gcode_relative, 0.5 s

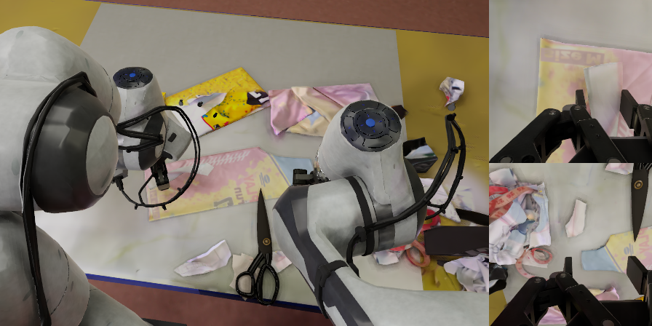R 312 -108 239, 25 -1 -97, -6 100 -3, 58. L 384 259 62, -6 0 -100, 89 45 -5, 39. Camera -75 -4 968, 50 7 -86, 14 -99 0

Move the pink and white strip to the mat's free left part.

T1 G91 G1 X-9.7 Y54.3 Z-47.0 A0.1 B3.5 C1.0 S58.0
T2 G91 G1 X-27.0 Y57.2 Z-1.5 A0.1 B0.0 C3.5 S0.0
